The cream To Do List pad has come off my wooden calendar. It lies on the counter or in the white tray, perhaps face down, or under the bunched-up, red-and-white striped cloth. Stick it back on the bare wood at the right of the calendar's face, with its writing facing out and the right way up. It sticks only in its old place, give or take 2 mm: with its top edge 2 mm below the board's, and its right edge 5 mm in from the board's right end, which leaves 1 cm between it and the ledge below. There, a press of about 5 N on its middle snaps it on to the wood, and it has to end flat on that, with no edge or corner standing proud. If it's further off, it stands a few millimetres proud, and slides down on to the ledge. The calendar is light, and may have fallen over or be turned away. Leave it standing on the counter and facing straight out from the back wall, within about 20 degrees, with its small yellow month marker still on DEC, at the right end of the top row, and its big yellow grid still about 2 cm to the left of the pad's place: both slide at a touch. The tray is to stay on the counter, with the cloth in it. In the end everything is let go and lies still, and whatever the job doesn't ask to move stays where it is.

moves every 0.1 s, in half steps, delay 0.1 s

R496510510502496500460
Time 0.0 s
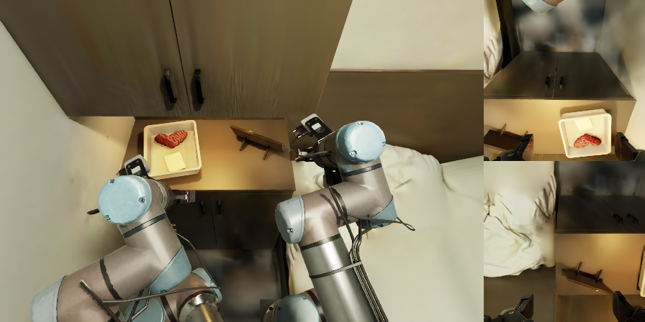C555 R549667368499586551400499499088 L450670339498588548400499498088

R493520519504492499460
R483544540511482498460
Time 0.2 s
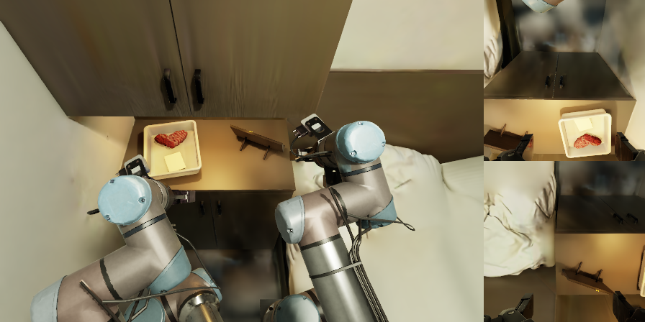C555 R549668369499586551400499499088 L450670339498588548400499498088

R476566559515472496490
R466594582523460496472
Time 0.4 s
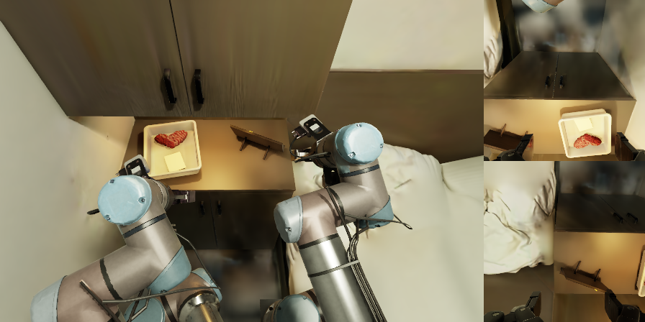C555 R548670371497585552400499496066 L450670339498588548400499498088

R460616599530452493486
R455632612534444493500
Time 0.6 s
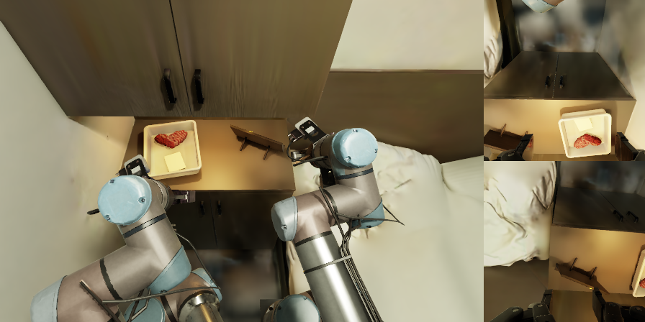C555 R546675375494583556401501488048 L450670339498588548400499498088

R452642618536442492500
R450644622538438492500
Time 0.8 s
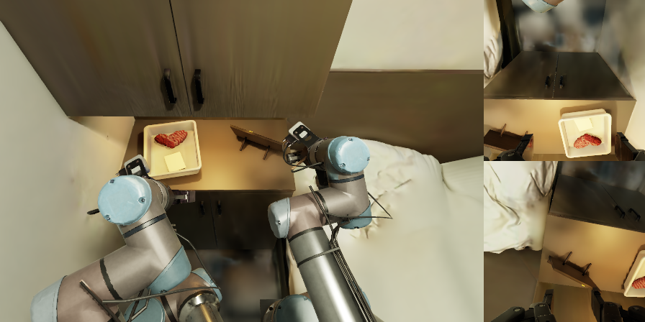C555 R543682382489579560403503477045 L450670339498588548400499498088

R449644625538438492500
R449638629538438492500
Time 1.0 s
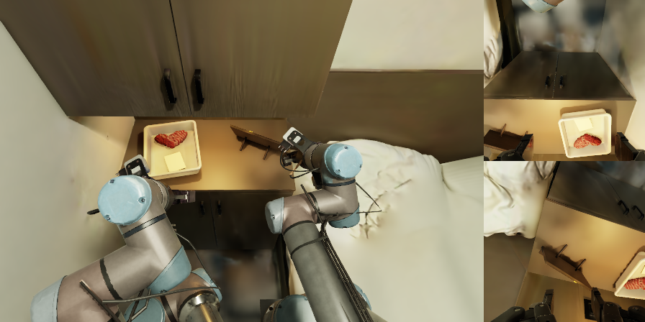C555 R540691390482574564406507466045 L450670339498588548400499498088

R450634632538438492500
R451628638538438492500
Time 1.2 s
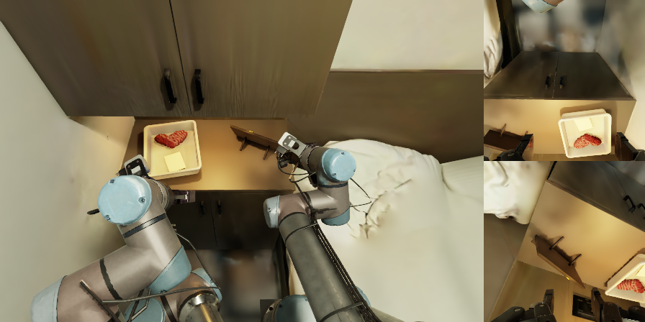C555 R537699398474570567412511454045 L450670339498588548400499498088

R451622642536438492500
R452616646536438492500
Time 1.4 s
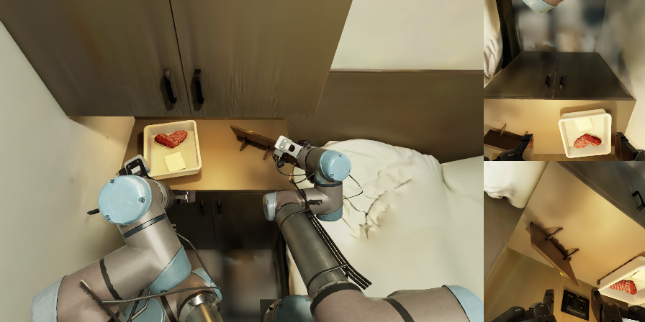C555 R534707406466565568419517444045 L450670339498588548400499498088

R451608652535440494500
R453604654534442493500
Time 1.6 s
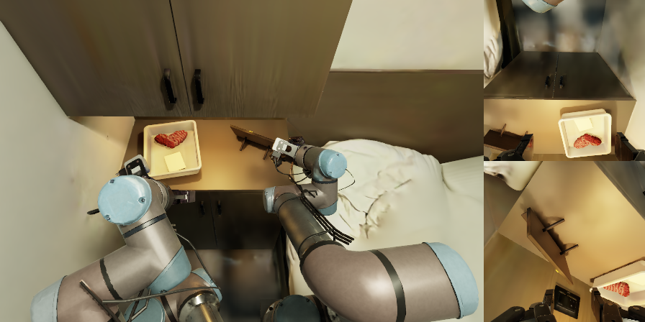C555 R531714415459561568427522435045 L450670339498588548400499498088

R453600654533442495500
R456592643531448495500
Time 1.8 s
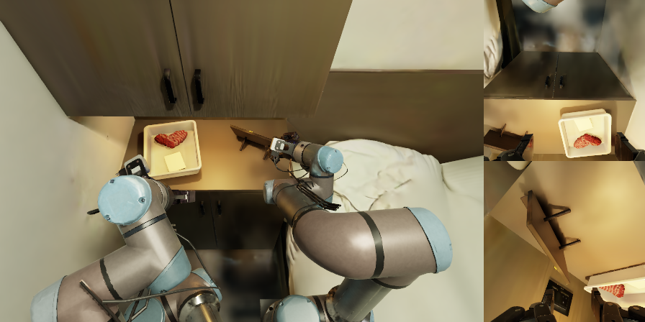C555 R527720425451557566436528429045 L450670339498588548400499498088

R460584633529452497500
R468570610523460496500
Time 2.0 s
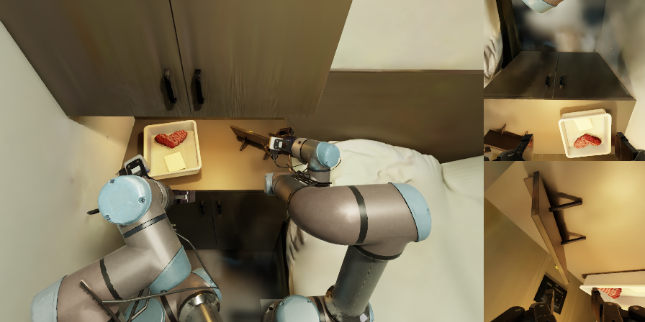C555 R525726434444553564445533424045 L450670339498588548400499498088

R475558591519466497500
R481546570515474496500
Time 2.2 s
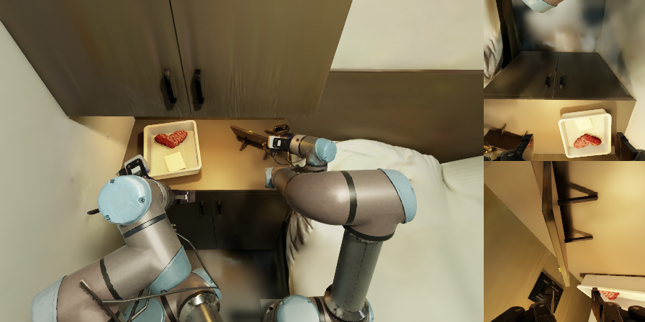C555 R522730441439550561452538421045 L450670339498588548400499498088

R485536554512480498500
R490524535508486499500
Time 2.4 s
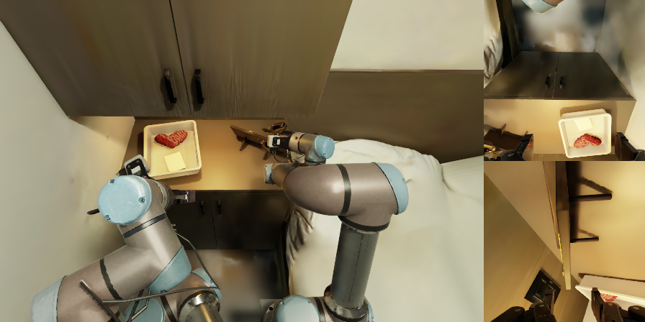C555 R521733445436548559457541420045 L450670339498588548400499498088

R494516521506492499500
R498508512
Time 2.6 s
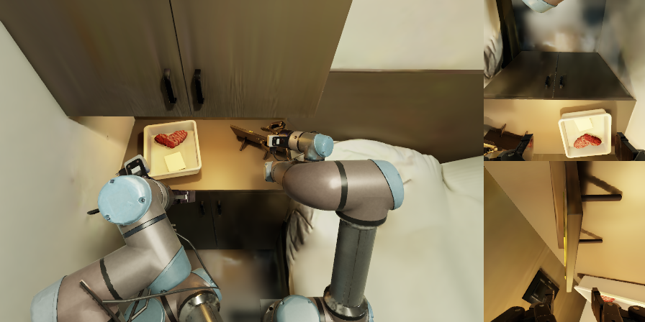C555 R520735448434548558460543419045 L450670339498588548400499498088

R499504506
R499502504
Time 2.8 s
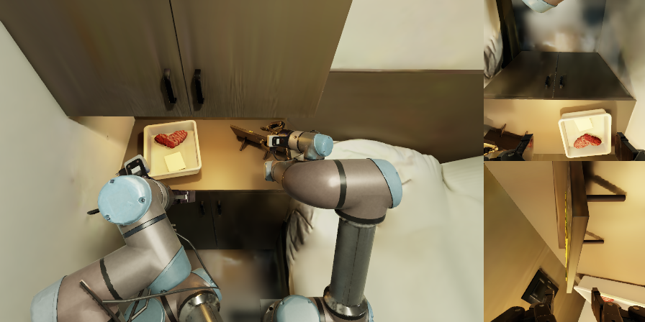C555 R520736449433547558461543419045 L450670339498588548400499498088

hold
hold
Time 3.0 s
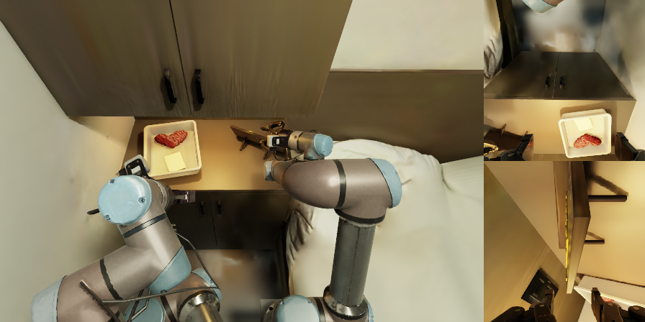C555 R520736449433547558461544419045 L450670339498588548400499498088

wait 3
R497510506
R496520512
R491534521
R487546528
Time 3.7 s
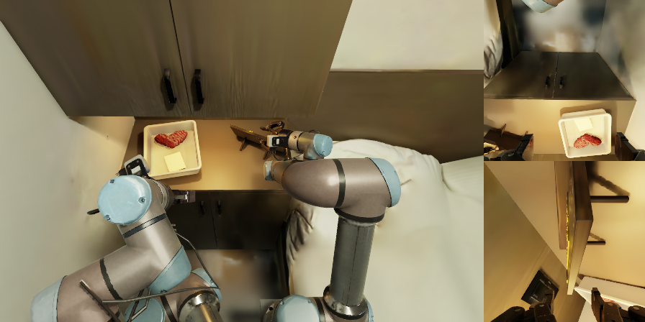C555 R520737450433547558461544419045 L450670339498588548400499498088

R487546528
R490542527
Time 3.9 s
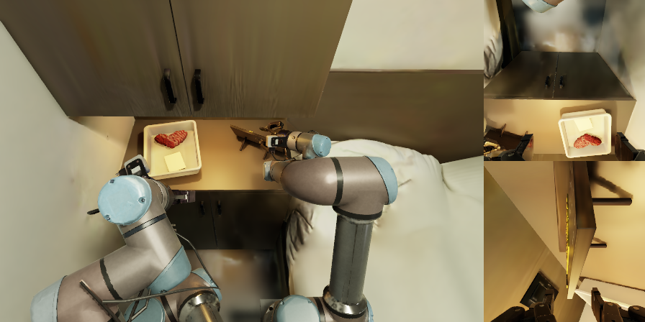C555 R519739451433547558461544419045 L450670339498588548400499498088

R493530517
R494518511
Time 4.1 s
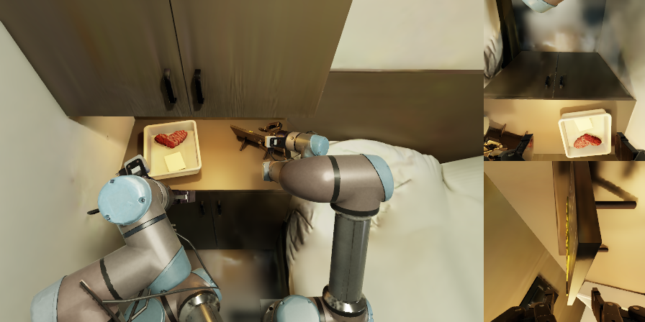C555 R519742453433547558461544419045 L450670339498588548400499498088

R497510506
R497504504
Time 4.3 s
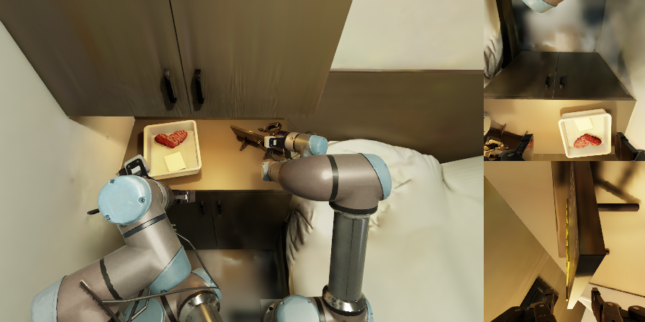C555 R518743454433547558461544419045 L450670339498588548400499498088

hold
hold
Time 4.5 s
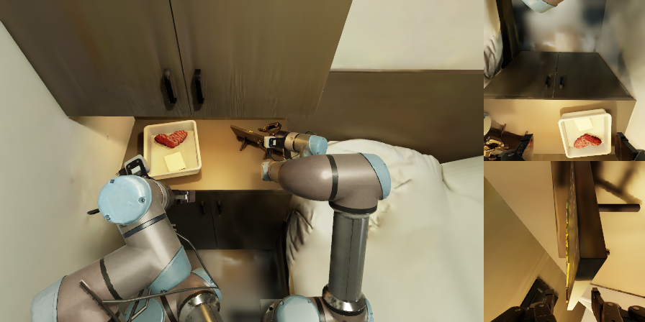C555 R518744454433547558461544419045 L450670339498588548400499498088

R500502500498500500460
R500502500498500500460
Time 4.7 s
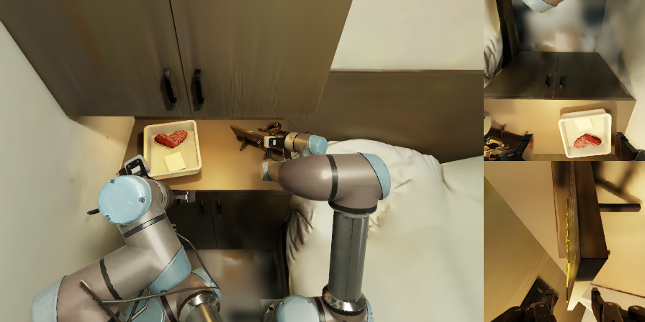C555 R518744454433547558461544419045 L450670339498588548400499498088

R500502500498500500460
hold
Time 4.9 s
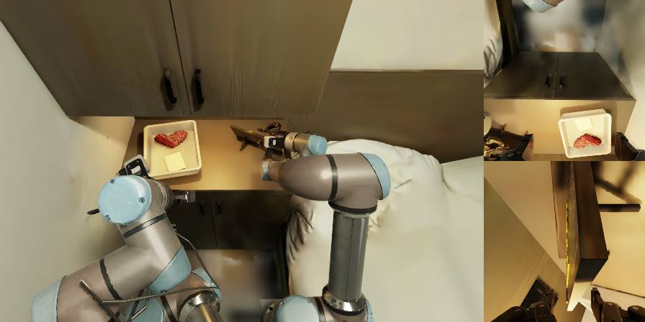C555 R518744454433547558461544419038 L450670339498588548400499498088

R500498500500500500470
R500498500500500500484
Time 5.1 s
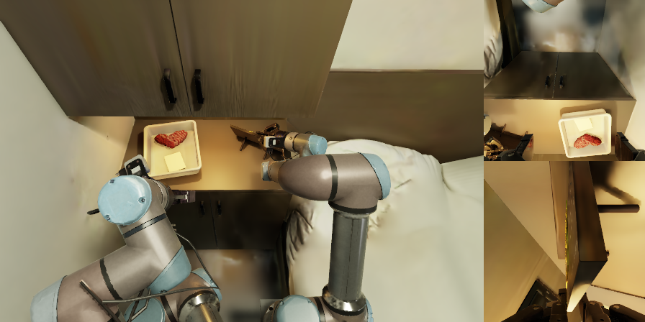C555 R518744454433547557461543419014 L450670339498588548400499498088

R500498500502500500488
R500498500502500500488
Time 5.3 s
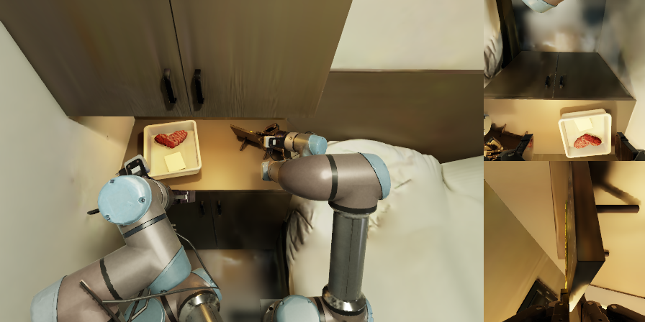C555 R518744454433547557461543419012 L450670339498588548400499498088

R500492500502504500488
R500486500
R499488506500522500490
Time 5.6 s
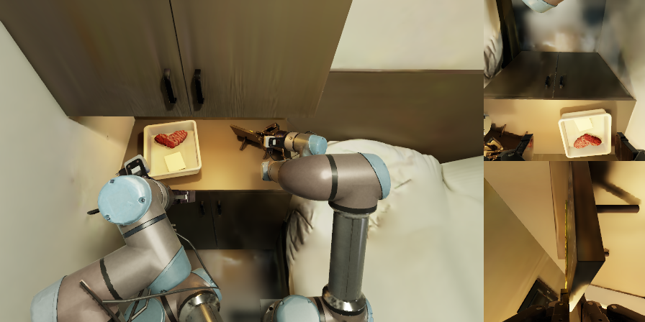C555 R518744454433547558461544419012 L450670339498588548400499498088

R496488510500536500490
R495492515500556502490
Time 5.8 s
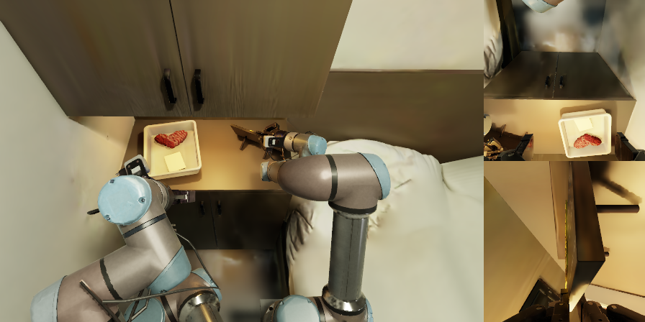C555 R518743454435547560458544420012 L450670339498588548400499498088

R495494519500570502490
R495496519500580502490
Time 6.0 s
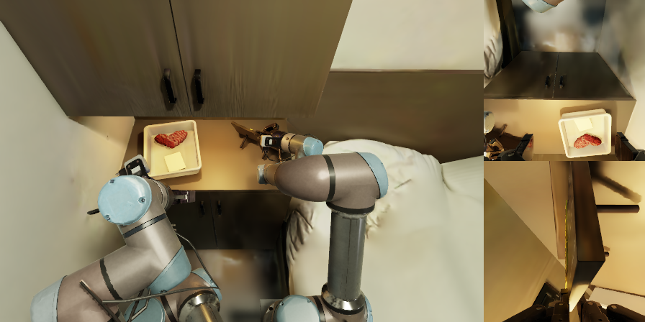C555 R518743455442548566450544425012 L450670339498588548400499498088

R497496520502586502490
R497494516502588500490
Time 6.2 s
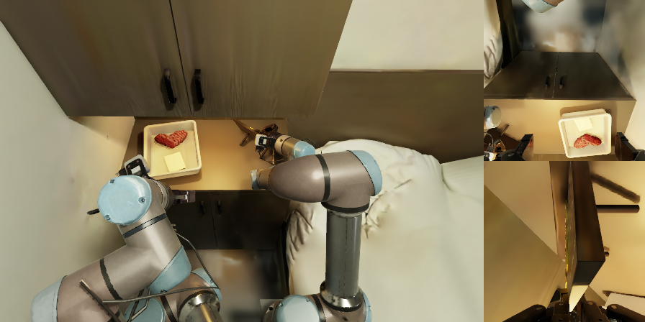C555 R517743457453548574439543434012 L450670339498588548400499498088

R498494514502590500490
R498494510502590500490
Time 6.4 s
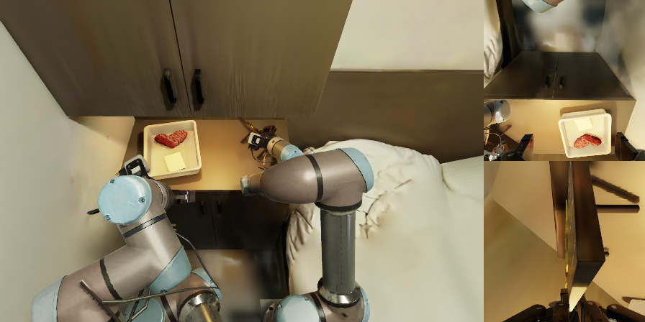C555 R517743458468548582428543446012 L450670339498588548400499498088

R497494508502590500490
R497494504502590500490
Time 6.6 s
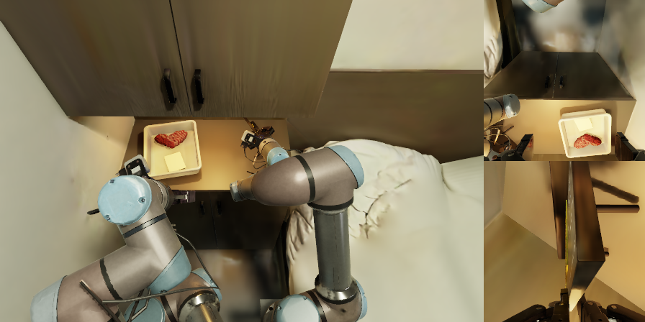C555 R517743459484548586419543461012 L450670339498588548400499498088

R498496502502590500490
R498496498502590500490
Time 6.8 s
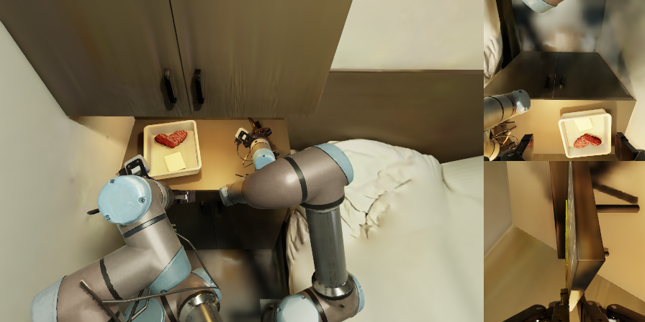C555 R517743460500548588413543477012 L450670339498588548400499498088

R499492496502590500490
R499494492502590498490
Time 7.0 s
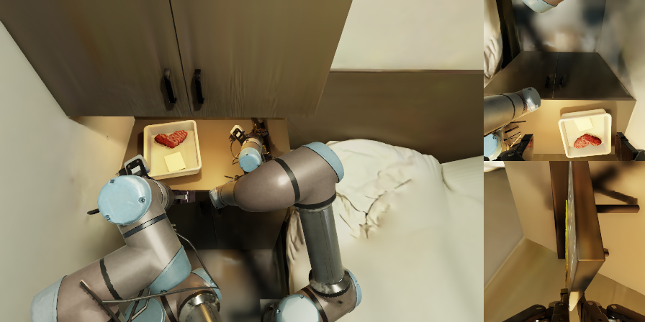C555 R517743460517548586410543494012 L450670339498588548400499498088

R500494488502590498490
R501492484505588497490
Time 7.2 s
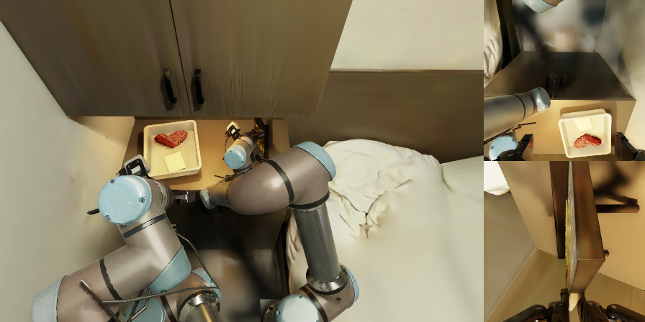C555 R517743459533549581410543511012 L450670339498588548400499498088

R501490482505588497490
R502490476505588497490
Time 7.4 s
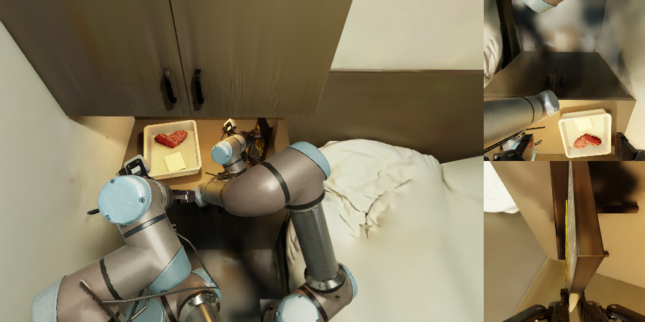C555 R517744459548549573414543527012 L450670339498588548400499498088

R503488472503588496490
R503488466503590496490
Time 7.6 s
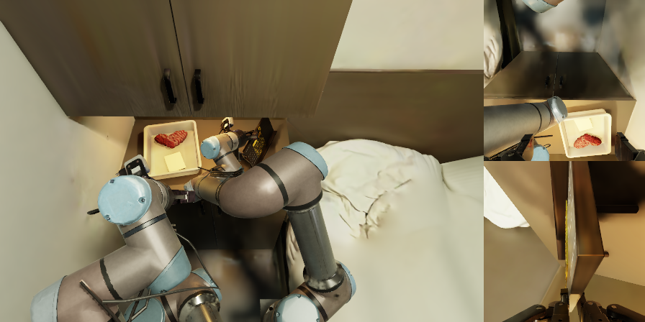C555 R517744457560548564420543542012 L450670339498588548400499498088

R507488459503594496490
R508488449503598496490
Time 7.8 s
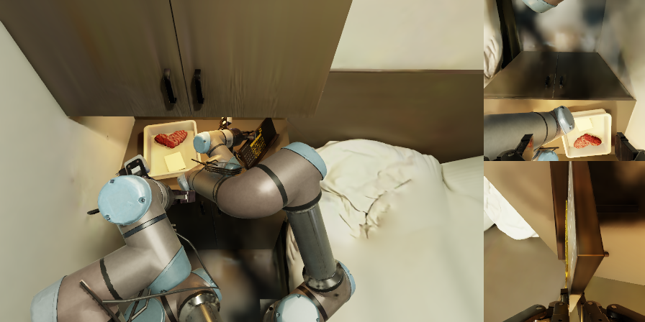C555 R517743456569548555427543553012 L450670339498588548400499498088

R512492439501604496490
R514492427501610496490
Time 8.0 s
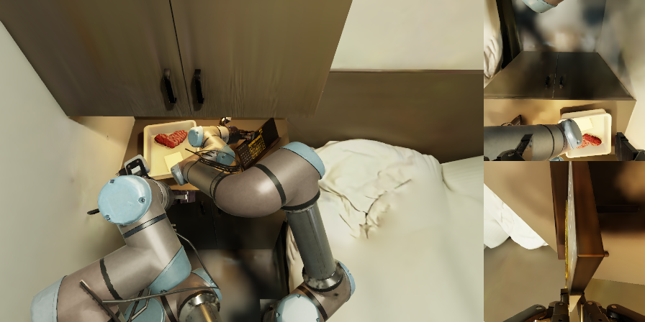C555 R517743455575549544435543563012 L450670339498588548400499498088

R515488419501614496490
R516488413501610494490
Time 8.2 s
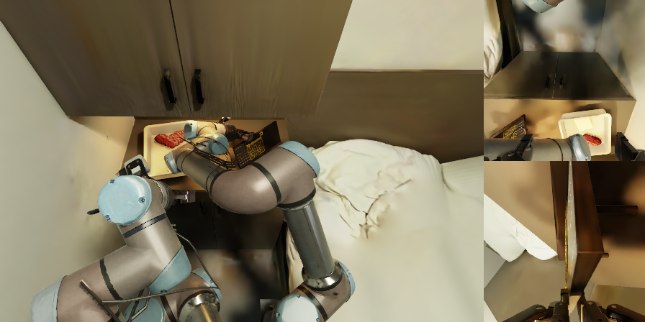C555 R516744453581549531447543573012 L450670339498588548400499498088

R514486411501604494490
R513488423501586494490
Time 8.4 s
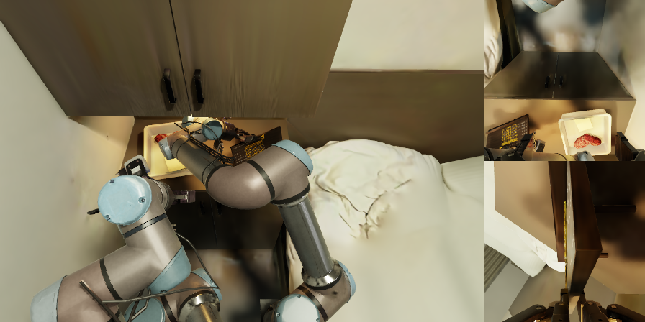C555 R517744449586549513463543583012 L450670339498588548400499498088

R510492437501566494490
R507502459499544496490
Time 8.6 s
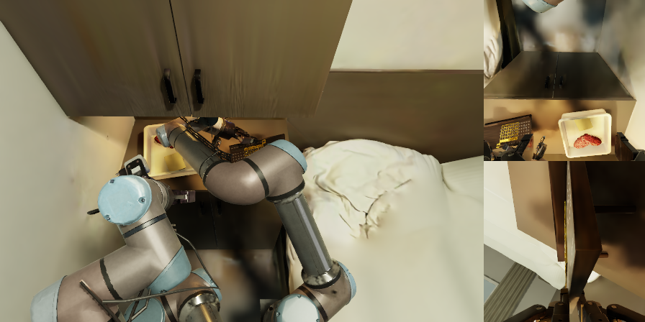C555 R518743444587548495481543588012 L450670339498588548400499498088

R504508474498526498490
R502510486498514498490
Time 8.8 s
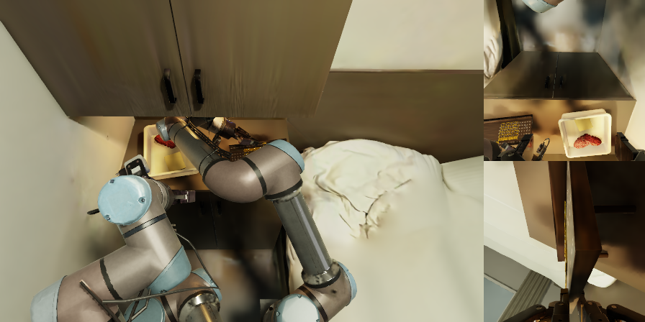C555 R518743441587548486491543590012 L450670339498588548400499498088

R501508494500506498490
R503506496
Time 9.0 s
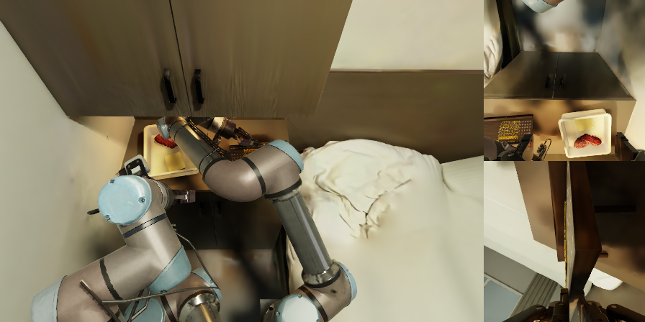C555 R518743440587547483494543590012 L450670339498588548400499498088

R502506498
R502504498
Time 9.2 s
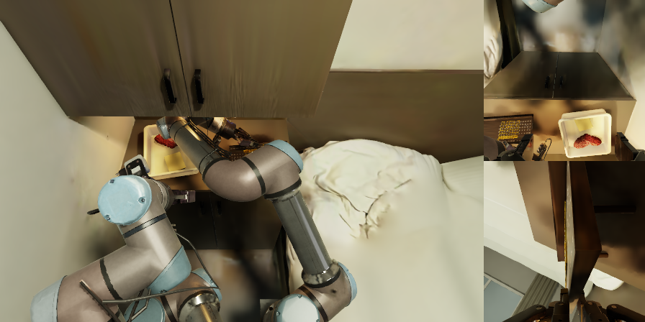C555 R518743440587547483495543590012 L450670339498588548400499498088

R502504498
R502504500
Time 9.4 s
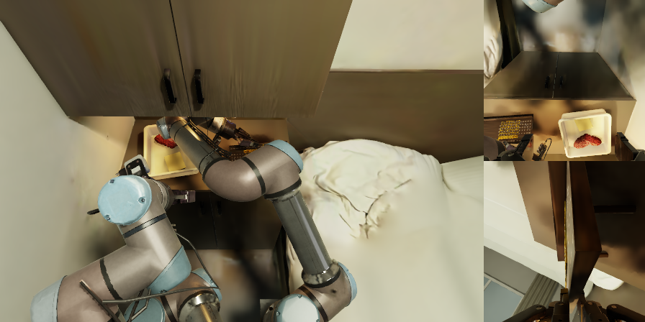C555 R519743440587547483495543590012 L450670339498588548400499498088

hold
hold
hold
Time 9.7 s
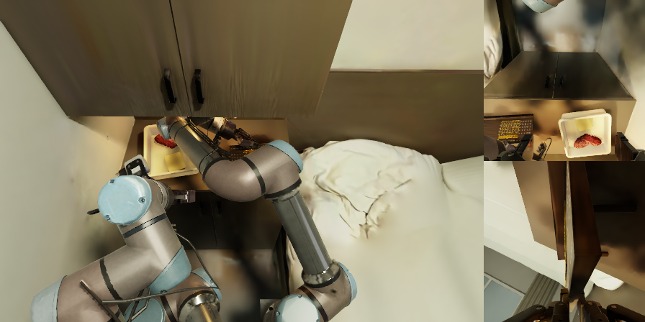C555 R519744439587547483495543590012 L450670339498588548400499498088

hold
hold
R498500500500500502540
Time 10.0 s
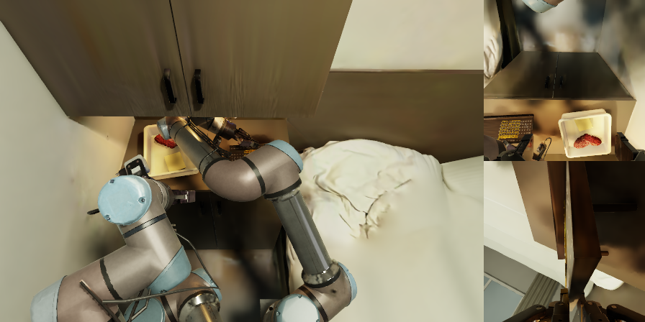C555 R519744440587547483495543590012 L450670339498588548400499498088

R498498500500500502540
R496494501500500502540
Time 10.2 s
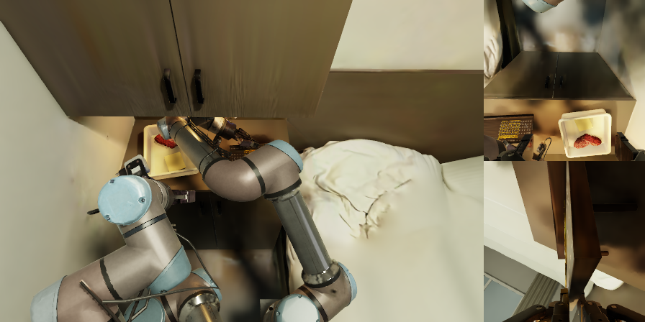C555 R519744440587547483495543590012 L450670339498588548400499498088

R493490503500500500540
R484472512500500500540
